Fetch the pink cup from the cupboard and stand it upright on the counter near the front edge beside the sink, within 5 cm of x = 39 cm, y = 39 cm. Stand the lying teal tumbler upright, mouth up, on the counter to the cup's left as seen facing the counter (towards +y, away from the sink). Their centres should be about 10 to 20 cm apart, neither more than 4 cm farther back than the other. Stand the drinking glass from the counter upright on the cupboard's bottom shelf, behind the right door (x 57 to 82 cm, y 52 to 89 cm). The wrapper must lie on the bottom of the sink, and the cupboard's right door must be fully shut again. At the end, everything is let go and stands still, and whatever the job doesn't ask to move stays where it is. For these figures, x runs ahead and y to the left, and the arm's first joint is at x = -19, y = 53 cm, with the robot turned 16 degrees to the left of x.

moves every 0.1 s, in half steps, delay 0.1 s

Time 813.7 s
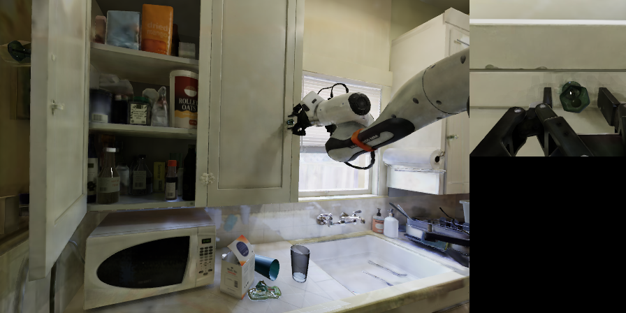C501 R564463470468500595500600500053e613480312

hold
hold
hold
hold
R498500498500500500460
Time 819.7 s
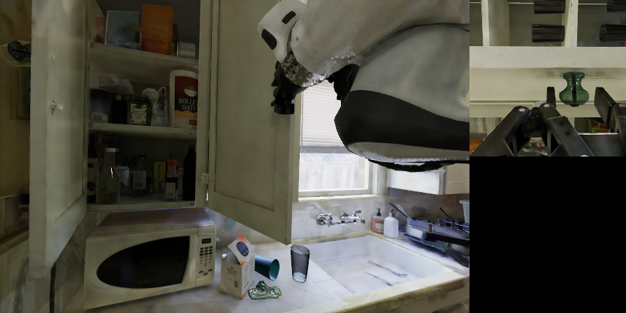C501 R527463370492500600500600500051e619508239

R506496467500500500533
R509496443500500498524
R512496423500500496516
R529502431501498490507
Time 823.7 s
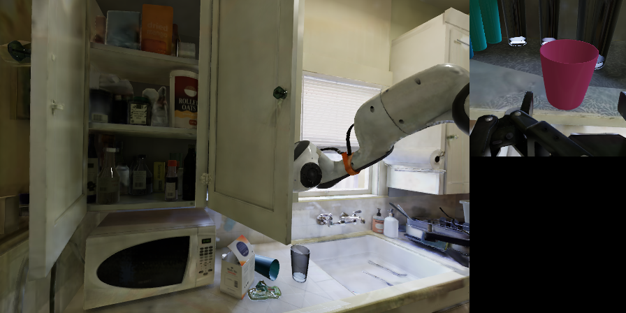C501 R523536458463525590593501538088e609482321

hold
hold
hold
hold
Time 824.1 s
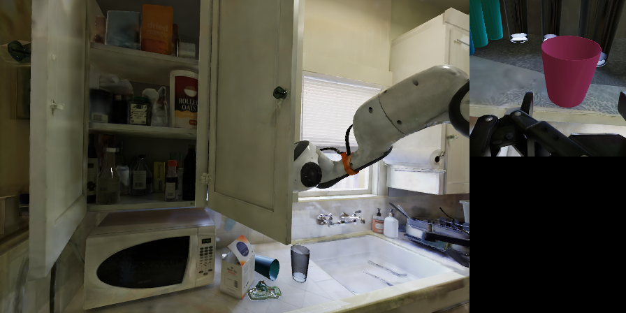C501 R523536458463526589592501539088e608482322

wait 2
R501502508
R500504516
R489506537
R481508556
R471508573
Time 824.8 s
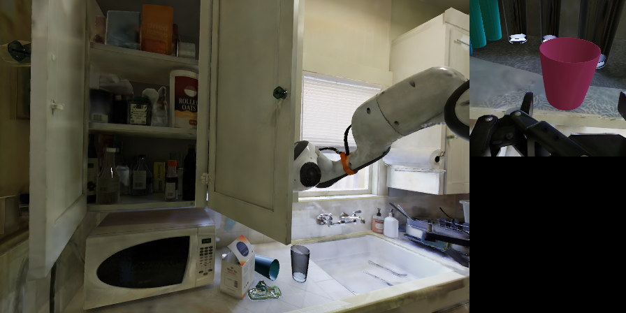C501 R523536460463526589592500538088e607483324

R465510584
R466510580
R468510575
R476506560
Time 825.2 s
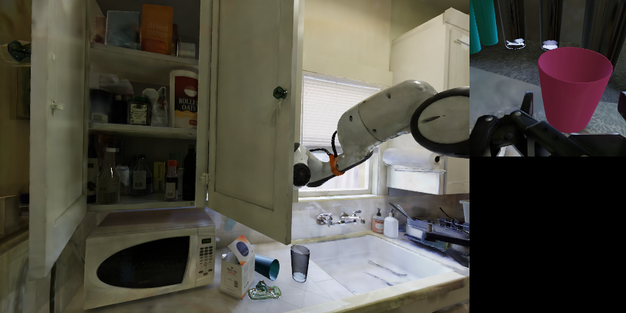C501 R519537470463526589592499539088e602487331

R482502546
R490500529
R496498518
R501496510
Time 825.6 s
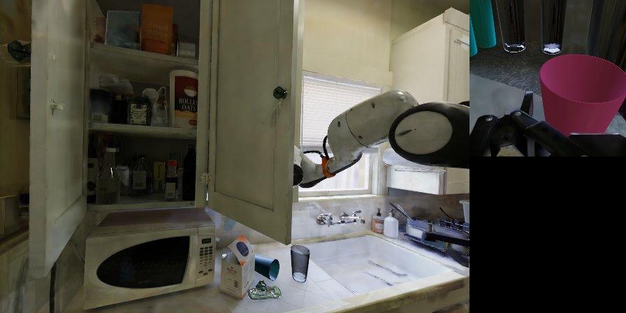C501 R516538475462526589592499539088e599490337

R503496508
R505498507
R505500507
R503502504
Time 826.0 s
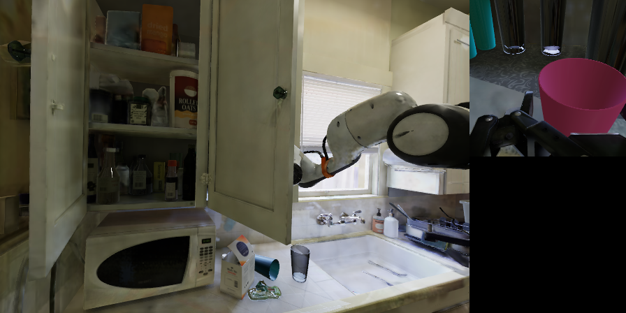C501 R516538476463526589592500539088e599490338

hold
hold
R496500498
R496500498
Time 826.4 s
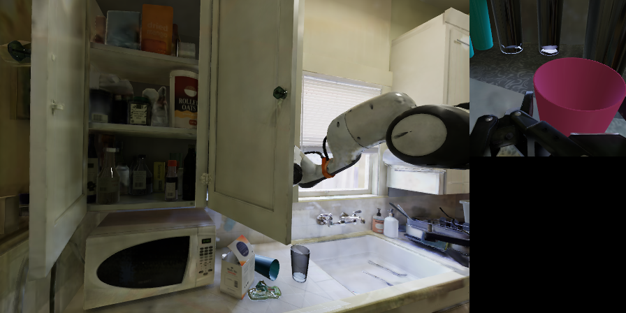C501 R516538477463526589592500538088e599491338

hold
hold
hold
hold
R502498500502500500460
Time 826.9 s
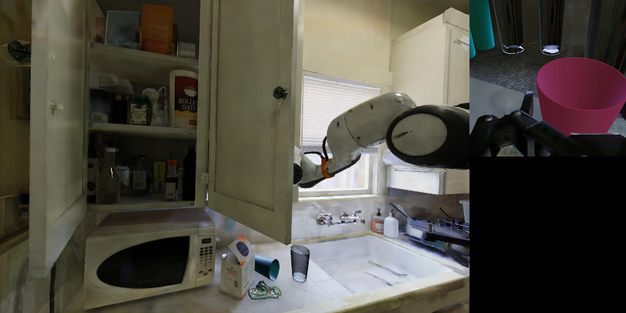C501 R516538477463526589592500539088e599491338

R500498500502500500460
R500498500502500500460
R500498500502500500460
R500500500502500500460
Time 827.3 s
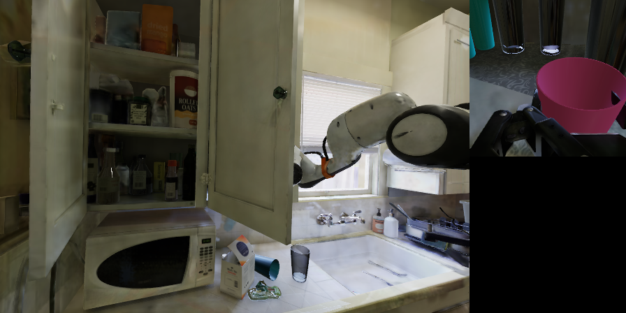C501 R516538477463526589592501539071e599491338

R502500500502500500460
R502500500500500500460
hold
hold
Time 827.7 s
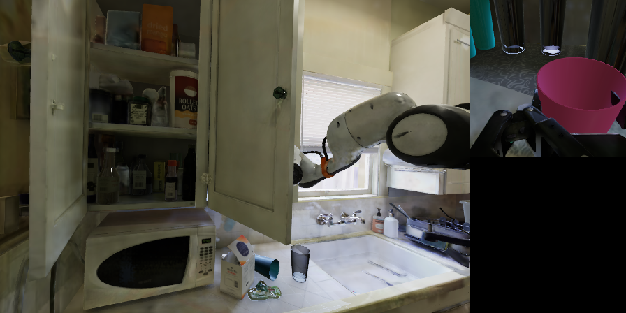C501 R516538477462526589592500539071e599491338

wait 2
R502488500
R500478498
R502462496
R505452495
R523456477500504498490
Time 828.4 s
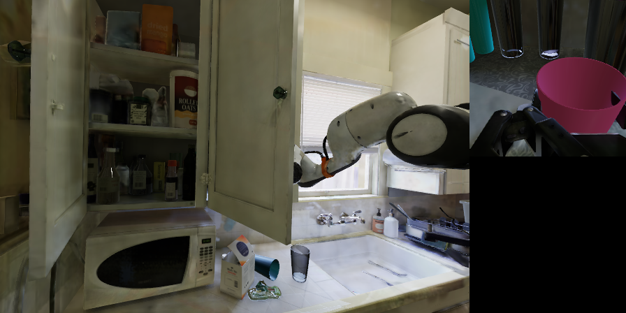C501 R516536477463526589592501538071e599490338

R541466459500506498490
R571490432499512496490
R598510411499518496490
R628532395499526496490
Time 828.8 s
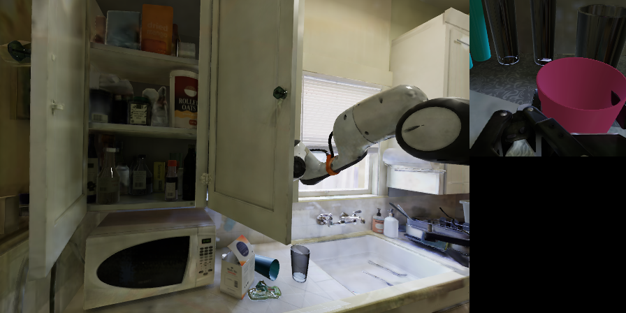C501 R521532475465525590593501535071e602488333

R648548383498532498490
R661570389498536498490
R666586398498538500490
R666602416498538502490
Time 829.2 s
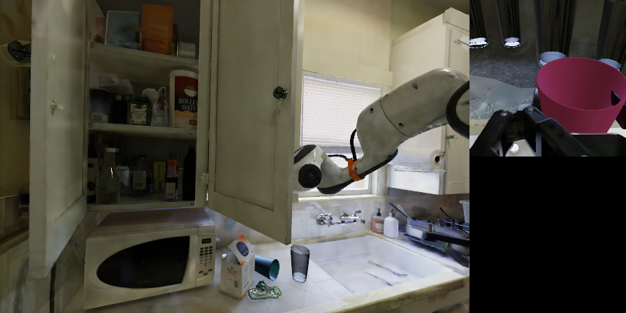C501 R539539464479525594598499522071e610482321

R663610434498538502490
R657616455500538502490
R649618470500536500490
R641622481500532500490
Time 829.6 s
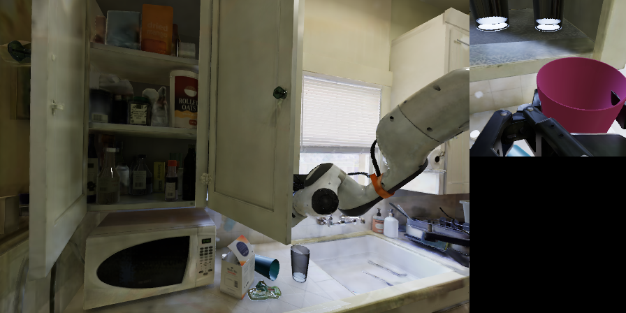C501 R562555458498526597600500502071e615480315

R636624489500530500490
R632630494500526500490
R627634498500522500490
R623638499500518500490
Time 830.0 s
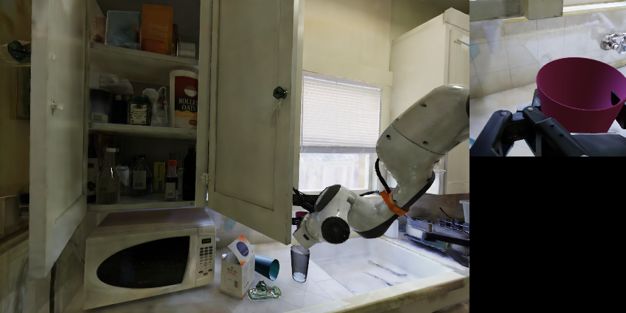C501 R582574457512526596599500487071e614481319

R621640499500514500490
R613640498500510498490
R607638497500506498490
R593630498
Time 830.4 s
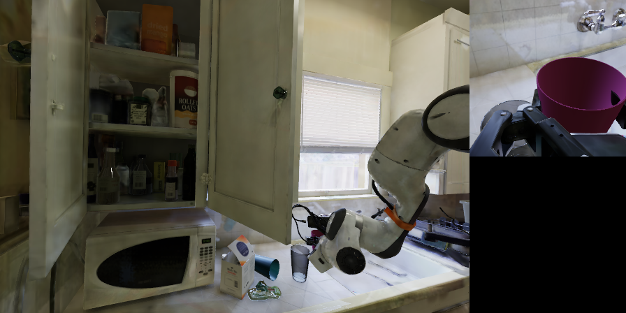C501 R600594457519526595598500480071e610485330

R581624496500504500490
R563612498
R551604498
R532590502
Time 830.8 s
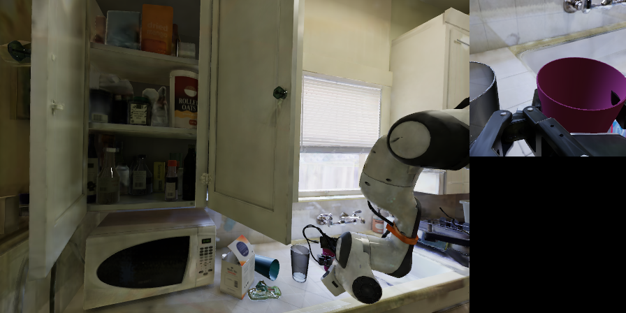C501 R611613457520526594598501479071e606491342

R519578506
R511562507
R507550509
R503534506
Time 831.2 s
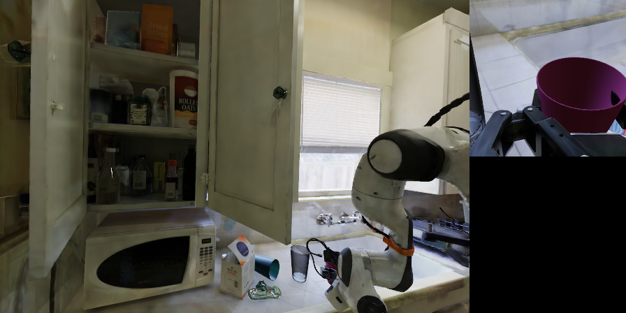C501 R614624456521526594598501478071e602498350

R501524506
R501512504
R501506504
hold
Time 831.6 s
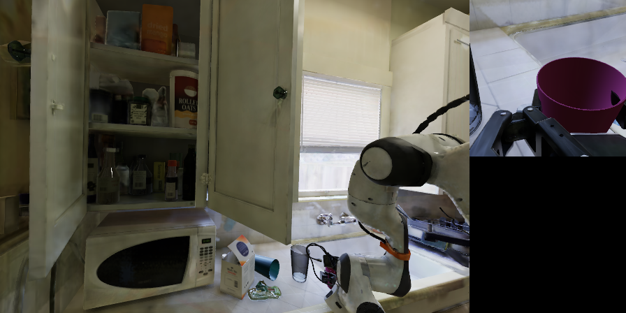C501 R614629457521526594598501478071e601501354

hold
R504498500
R504498500
hold
hold
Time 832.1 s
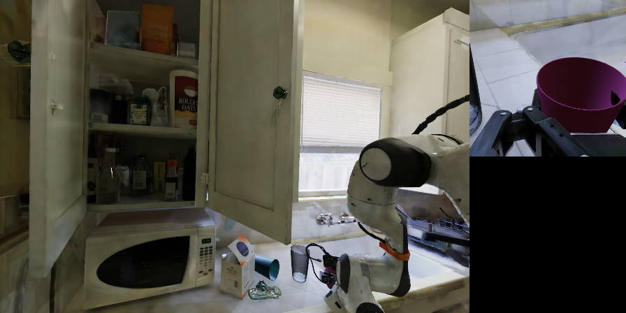C501 R614629457521526594598501478071e601501354

hold
hold
hold
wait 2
R502498498498500498517
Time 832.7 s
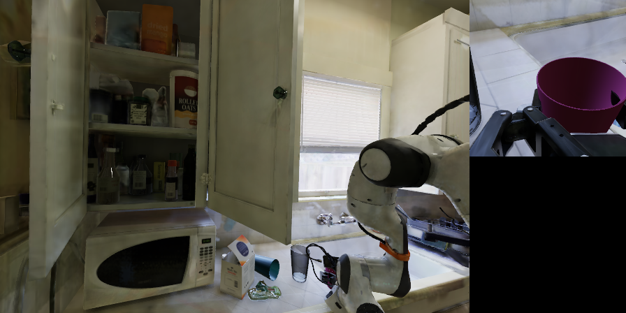C501 R614629457521526594598501478071e601501354

R500498496498500498517
R500498496498500498517
R500498496498500498512
R497496479
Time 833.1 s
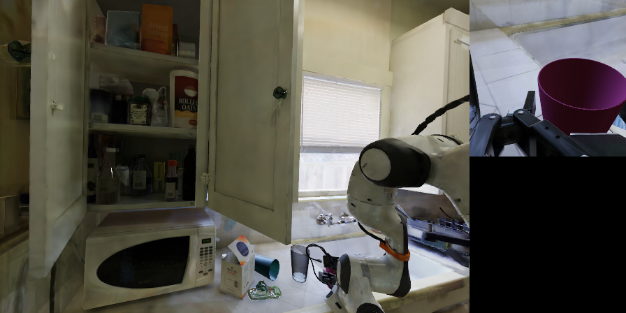C501 R615629457521526594598500478086e601501354

R493494463
R482488421
R468478383
R444462370504498500500
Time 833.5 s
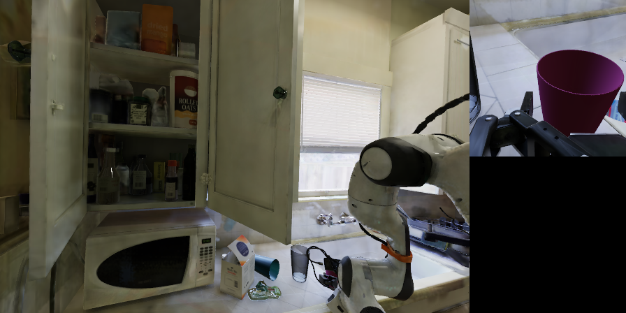C501 R614630453520527594598499479088e600500353

R428448370506496501500
R406440412506494501500
R393438450508490501500
R387450504508488499500
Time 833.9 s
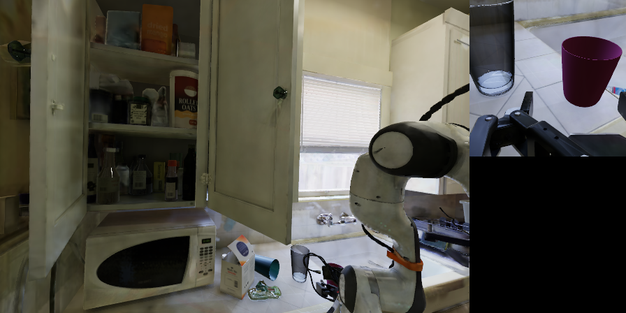C501 R602626438516525595599500483088e599495345

R386466542508488499500
R402484558506492499500
R413498566504494500500
R435514554500496500500
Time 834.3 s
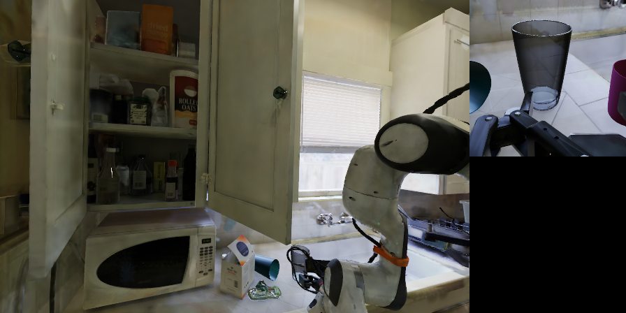C501 R585619442508520598600500492088e596494342

R452522542
R470524527
R482520514
R487518506
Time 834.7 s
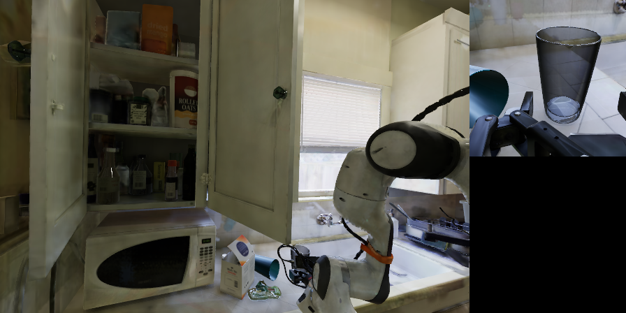C501 R579619448506519598600500494088e594496345

R490514503
R490512501
R492512501
R492510501
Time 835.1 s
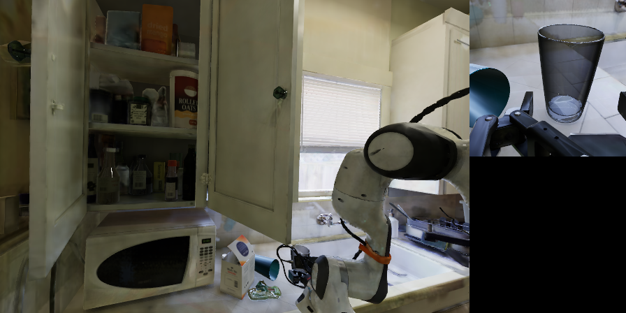C501 R578620449506520598600500494088e594497345

R496508501
R498506502
hold
hold
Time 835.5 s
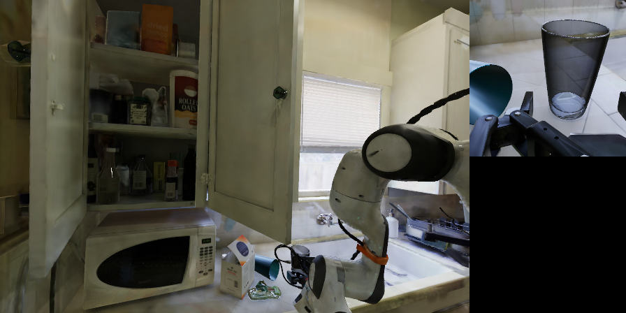C501 R577621449507521598600500493088e593497345

hold
R504498500
R504496500
R504496500
R504498500e493498493
R502498500e493498493
R500498498
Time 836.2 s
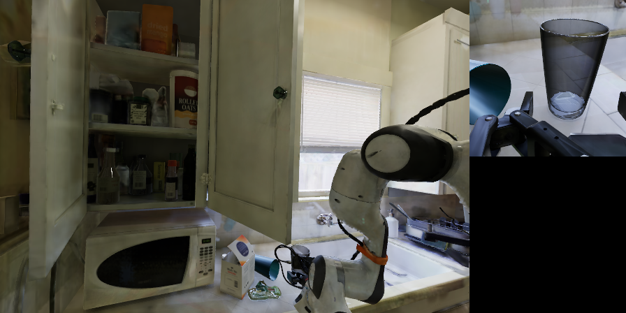C501 R577622449507521598600500493088e592498346

R496498498
hold
hold
hold
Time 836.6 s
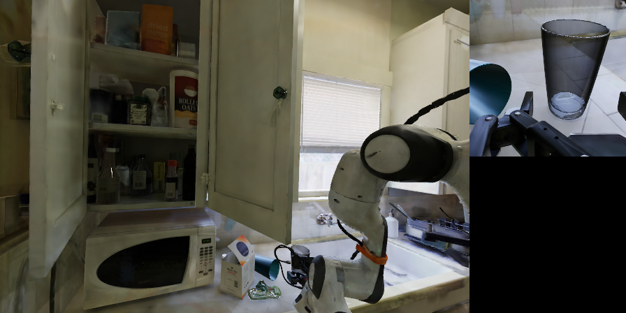C501 R577621449507521598600499493088e592498345

hold
hold
hold
hold
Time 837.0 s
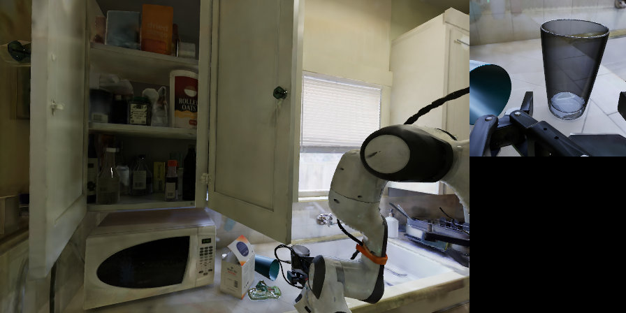C501 R577621449507521598600500493088e592498345

R505506507
R510512515
R513518542
R514524566
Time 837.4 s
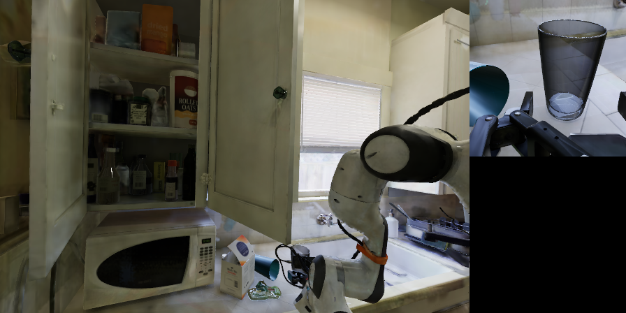C501 R578621450508521597600500492088e591498346

R509526588
R507528602
R506526597
R503526587
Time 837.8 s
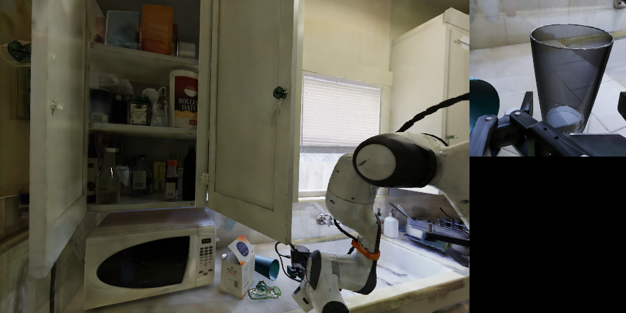C501 R580622460509521597600501491088e591501349

R500524566
R498522550498494498500
R496520532498494498500
R496516520
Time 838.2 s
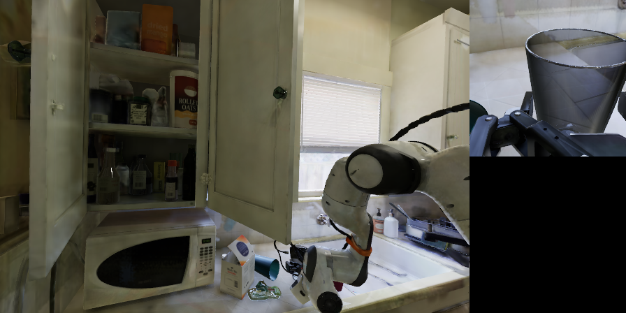C501 R581623469509521597600501491088e591505354

R496514514
R497512510
R499512508
R499512508
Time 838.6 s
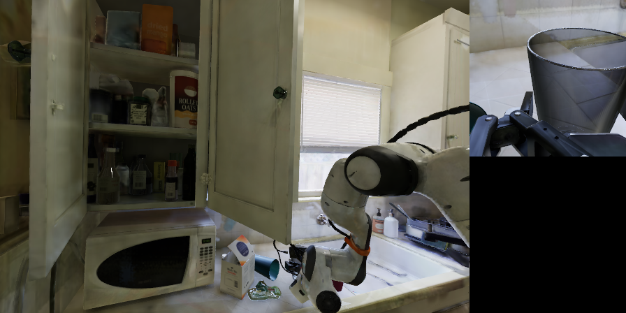C501 R581624470508521597600501491088e590506355

R501510508
R499508506
R498504502
R494502499
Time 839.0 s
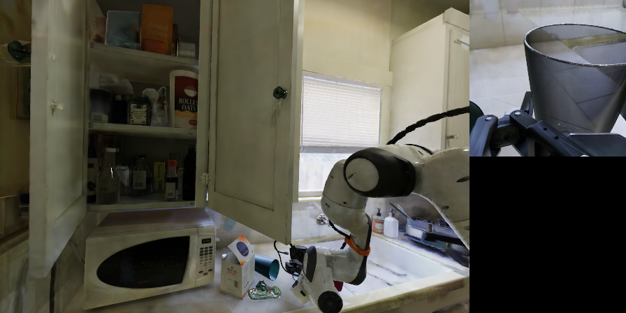C501 R581625471507521597600499493088e591507355

R494500497
hold
hold
hold
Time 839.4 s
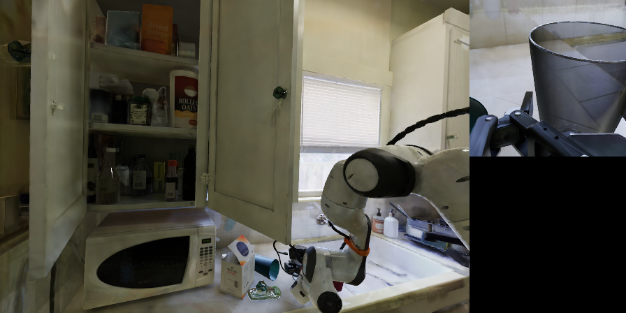C501 R580626471506521597600500493088e591507356

R502498500
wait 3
R500498500502500500460
R500498500502500500460
R502498500502500500460
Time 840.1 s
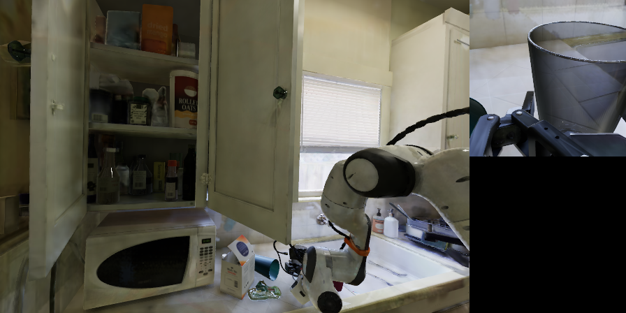C501 R580626471507521597600500493081e591507356

R502498500502500500460
R502498500502500500460
R502498500502500500460
R502498500502500500460
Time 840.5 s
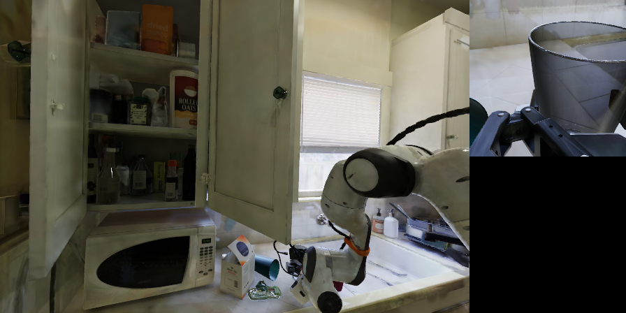C501 R580626471507521597600500493074e591507356

R502498500
R500498498
hold
hold
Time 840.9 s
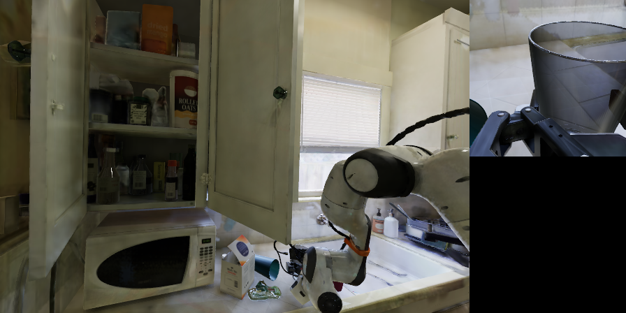C501 R581626471507521598600500493074e591507356

R500486498
R500474498
R499444496
R499414494
R494370481
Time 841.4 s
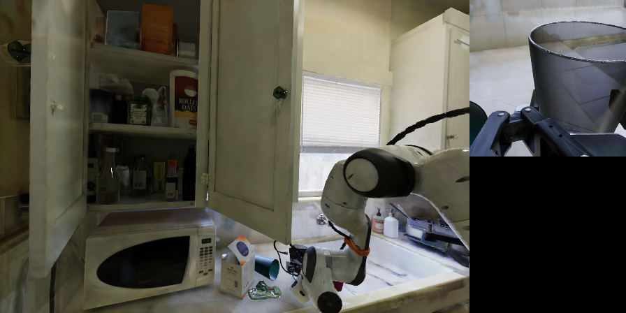C501 R580624472507520598600501493074e591506355

R490340467
R486314448
R482302433494500497490
R465302425494496497490
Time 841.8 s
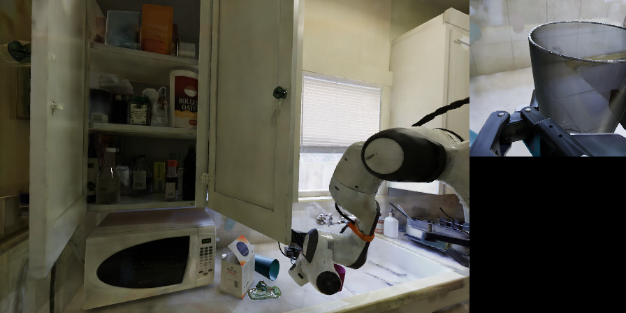C501 R577605471505519598600501494074e597496346

R449308421494492497490
R431318425496486498490
R420328430496484498490
R407336434496480500490
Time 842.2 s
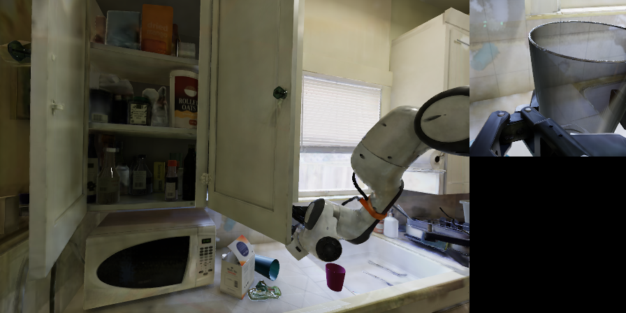C501 R569578464501519598600500499074e607485328

R399342439496478500490
R391346450496476500490
R382346463496474500490
R371350486496472500490
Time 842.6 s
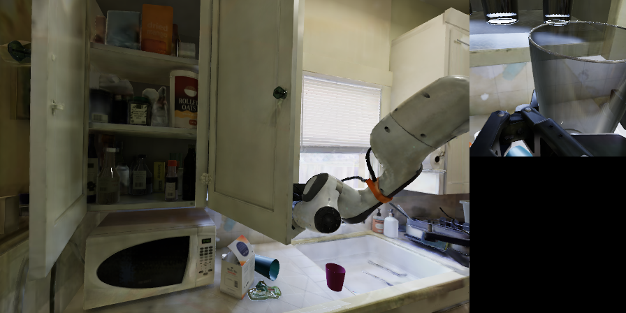C501 R554556456490520598599500510074e613481316

R363354503498470500490
R355372534498470498490
R350388558498468498490
R352420586496470498490
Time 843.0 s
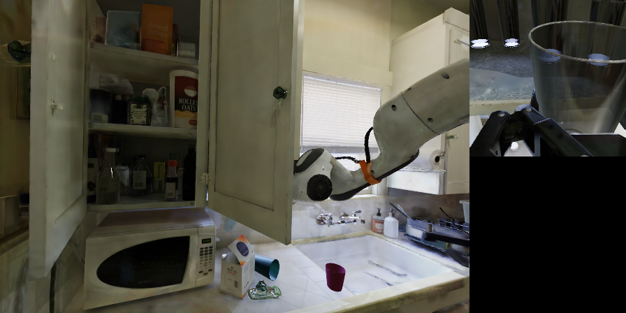C501 R537536456477519595597500524074e614480315

R355446609496472500490
R367470614494474499490
R379482616496476498490
R394492604496478498490
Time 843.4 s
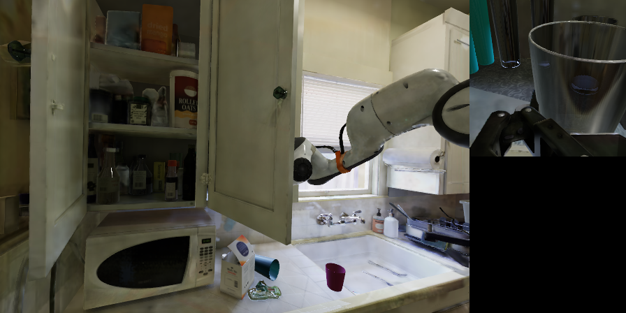C501 R520528468466520592594500535074e605485327

R404494591498480498490
R421506565500482500490
R438514543500486500490
R453516522500488502490
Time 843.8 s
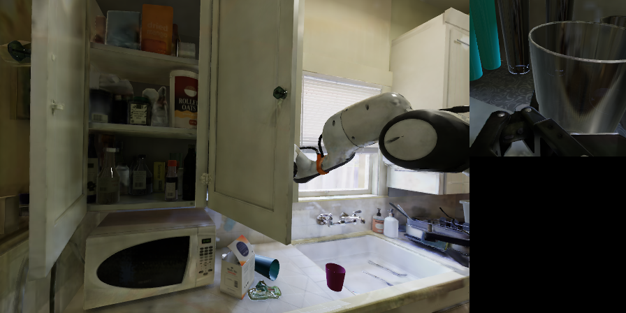C501 R511531480461521590592499540074e596493340

R463514509498490502490
R469504502500492502490
R474498499500494502490
R478498497498494502490
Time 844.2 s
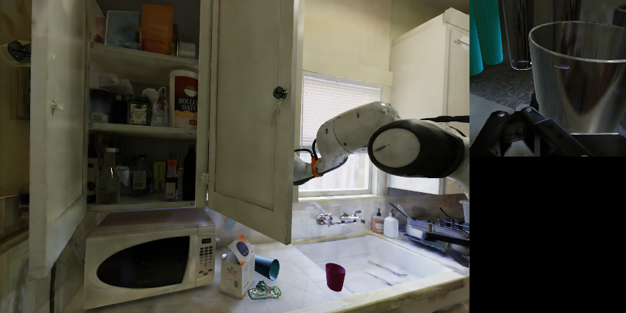C501 R508535483459521589591499542074e595496344

R478498497498494502490
R478498497
R478498497
R478498497
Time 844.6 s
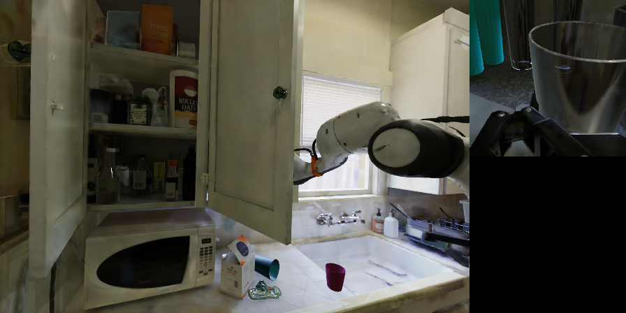C501 R508535483459520589591499542074e595496344

R478498497
R480498498
R484498496
R490498497
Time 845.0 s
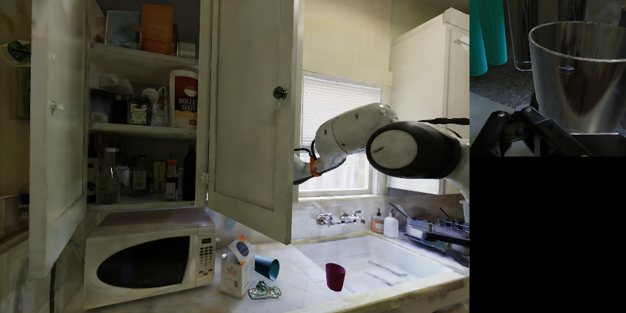C501 R506535483457521588590499544074e594496345

R496498498
hold
hold
hold
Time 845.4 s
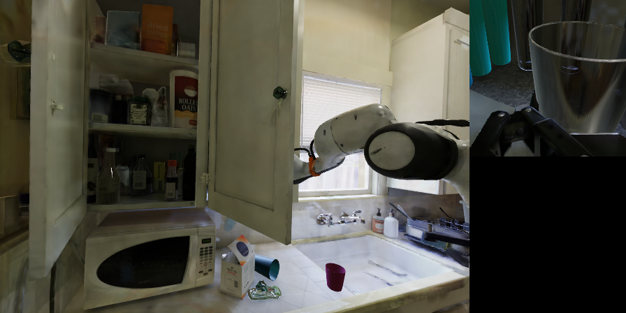C501 R505535483456521587589500545074e594497346

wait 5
R502498498500502500514
R502498498500502500514
R502498498500502500514
R504500497500502500510
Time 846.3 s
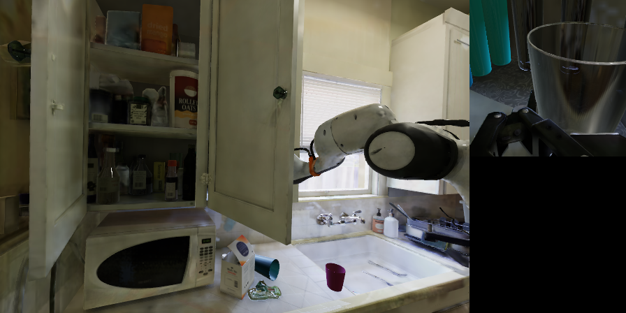C501 R505535483456521587589500545082e594497345

R510502483
R518504470
R537504432
R555502400
